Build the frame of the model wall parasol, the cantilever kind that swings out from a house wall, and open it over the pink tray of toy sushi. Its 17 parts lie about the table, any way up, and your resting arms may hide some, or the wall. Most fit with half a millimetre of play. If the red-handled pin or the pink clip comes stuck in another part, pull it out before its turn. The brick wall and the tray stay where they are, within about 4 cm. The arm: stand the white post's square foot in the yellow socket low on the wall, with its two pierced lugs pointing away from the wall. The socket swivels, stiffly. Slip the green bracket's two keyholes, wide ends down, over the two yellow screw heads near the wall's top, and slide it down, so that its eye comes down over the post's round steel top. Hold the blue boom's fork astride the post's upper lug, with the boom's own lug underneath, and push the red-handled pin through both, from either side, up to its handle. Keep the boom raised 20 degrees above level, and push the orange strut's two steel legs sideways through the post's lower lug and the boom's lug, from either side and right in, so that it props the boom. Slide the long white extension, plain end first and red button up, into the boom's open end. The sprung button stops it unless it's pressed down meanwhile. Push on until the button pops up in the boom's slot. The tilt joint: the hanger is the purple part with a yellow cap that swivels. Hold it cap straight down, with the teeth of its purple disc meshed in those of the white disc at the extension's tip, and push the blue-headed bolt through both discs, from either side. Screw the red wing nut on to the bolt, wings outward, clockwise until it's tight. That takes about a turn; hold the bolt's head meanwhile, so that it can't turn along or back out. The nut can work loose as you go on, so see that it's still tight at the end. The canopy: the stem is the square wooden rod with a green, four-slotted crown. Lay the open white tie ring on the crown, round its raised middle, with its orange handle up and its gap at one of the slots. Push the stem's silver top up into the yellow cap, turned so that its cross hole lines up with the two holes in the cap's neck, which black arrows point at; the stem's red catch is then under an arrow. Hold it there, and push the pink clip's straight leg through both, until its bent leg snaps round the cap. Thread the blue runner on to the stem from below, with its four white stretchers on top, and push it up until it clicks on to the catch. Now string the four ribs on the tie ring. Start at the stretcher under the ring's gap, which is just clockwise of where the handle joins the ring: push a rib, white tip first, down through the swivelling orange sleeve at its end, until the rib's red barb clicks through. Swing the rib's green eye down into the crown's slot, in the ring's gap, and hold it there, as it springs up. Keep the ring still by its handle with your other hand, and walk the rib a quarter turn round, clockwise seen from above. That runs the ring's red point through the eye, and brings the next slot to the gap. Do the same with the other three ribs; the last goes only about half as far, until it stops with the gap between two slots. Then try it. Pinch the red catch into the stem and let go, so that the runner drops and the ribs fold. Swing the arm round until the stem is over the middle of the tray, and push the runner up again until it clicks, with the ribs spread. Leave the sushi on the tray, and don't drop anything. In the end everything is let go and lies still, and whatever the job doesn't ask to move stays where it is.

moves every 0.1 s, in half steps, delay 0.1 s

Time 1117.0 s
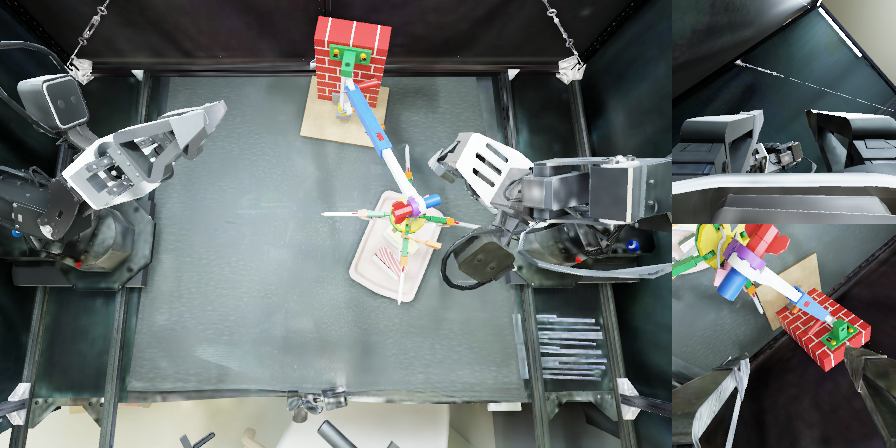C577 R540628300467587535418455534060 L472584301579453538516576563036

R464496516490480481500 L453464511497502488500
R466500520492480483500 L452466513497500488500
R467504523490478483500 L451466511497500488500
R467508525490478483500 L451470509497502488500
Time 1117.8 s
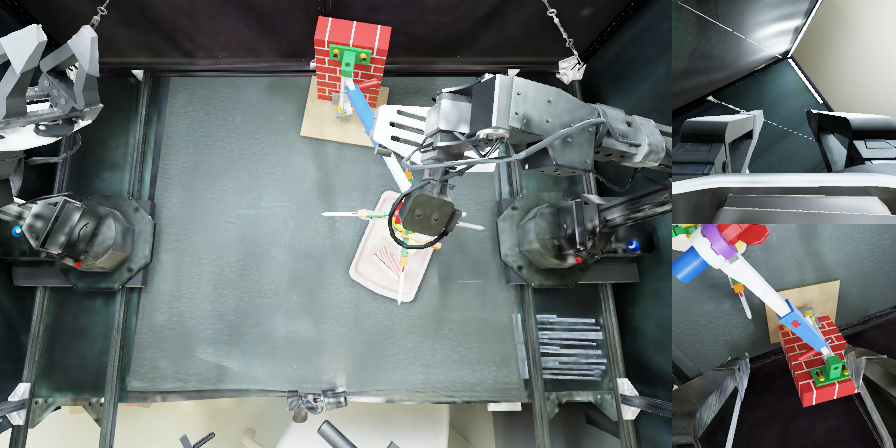C577 R527635312487597520403483517060 L447567309567439542533575557036

R478520536483478486500 L486494501
R478528538482476484500 L511506493
R484520533485480488500 L521510490
R488522533483480490500 L525512489501500506500
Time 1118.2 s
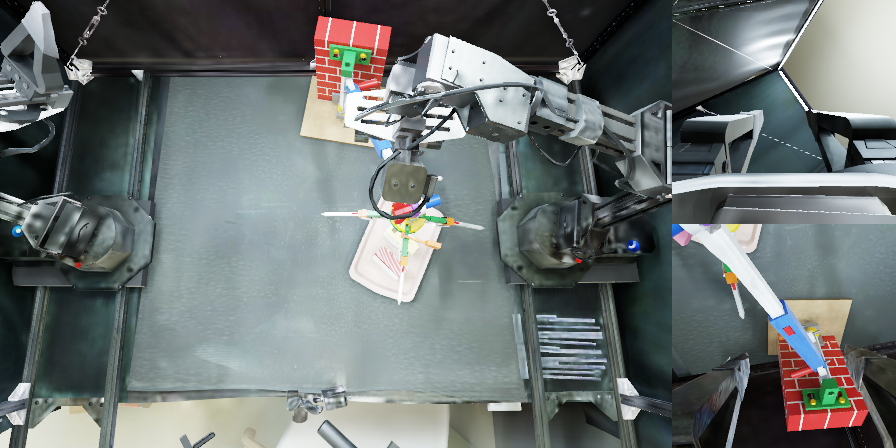C577 R523642320498599510400497508060 L442565310564436542536574557036

R486528539479476490500 L525512489501500506500
R488522533481478494500 L527514489503502508500
R494522540480480496500 L528512487503502508500
R494524542478476496500 L527512489503500508500
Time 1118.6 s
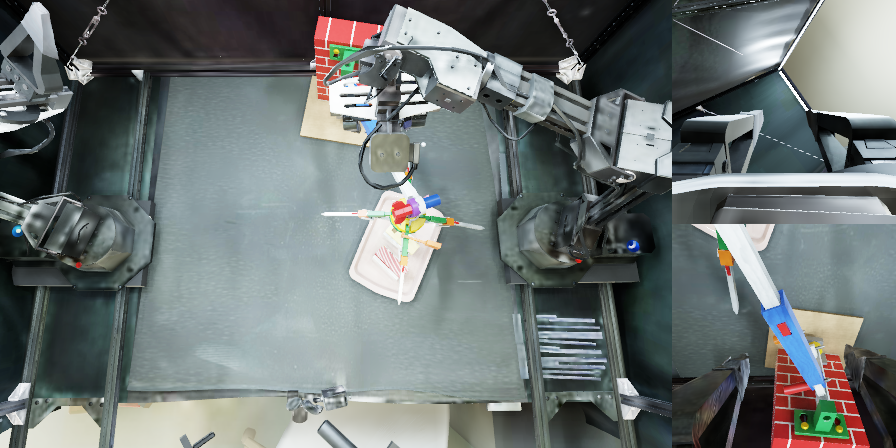C577 R520650328506600500400506496060 L442565310565436542536574556036

R494522536478478498500 L525512491503500506500
R498524540476478499500 L525510491503500506500
R500524542474476501500 L525510489503502506500
R500522538477480504500 L525510491503502506500
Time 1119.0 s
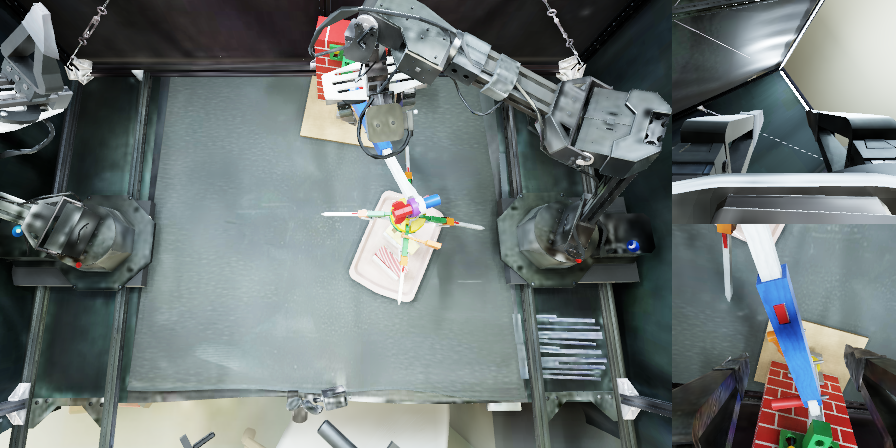C577 R519658337512598486402510483060 L442565310564436543536574557036

R503516532479482506500 L523510490503500506500
R501510526481482508500 L523510490
R502508520483484508500 L523510492
R502502516485486508500 L523510490
